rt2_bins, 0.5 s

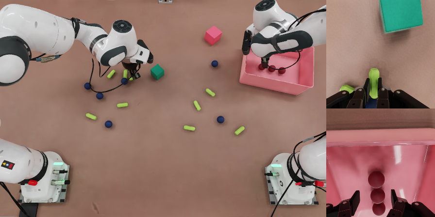R 514 -492 72, -10 -38 -92, 97 -24 -1, 58. L 454 166 33, -2 0 -100, -86 -51 2, 17. Camera -107 9 1032, 36 1 -93, 1 -100 0

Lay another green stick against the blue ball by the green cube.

0 128 128 128 128 128 128 88 125 132 118 128 128 128 255
